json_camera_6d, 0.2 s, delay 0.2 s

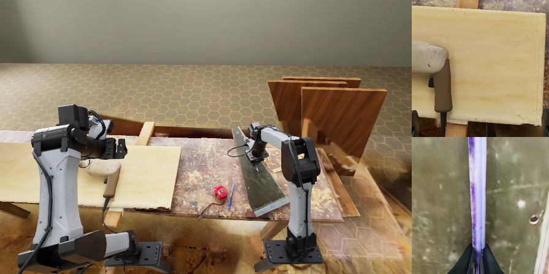R 259 139 955, 2 67 74, 96 -22 18, 7. L -341 52 639, -2 19 98, 100 -3 2, 98. Camera 838, -2 -66 -75
{"right": {"position": [0.259, 0.139, 0.955], "rotation": [-0.284, -0.711, 0.644, 0.959, -0.223, 0.177], "gripper": 0.007}, "left": {"position": [-0.341, 0.052, 0.639], "rotation": [-0.038, -0.981, 0.192, 0.999, -0.034, 0.022], "gripper": 0.098}}

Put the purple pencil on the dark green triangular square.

{"right": {"position": [0.259, 0.139, 0.956], "rotation": [-0.289, -0.707, 0.646, 0.957, -0.225, 0.182], "gripper": 0.024}, "left": {"position": [-0.341, 0.052, 0.639], "rotation": [-0.037, -0.981, 0.192, 0.999, -0.034, 0.022], "gripper": 0.098}}
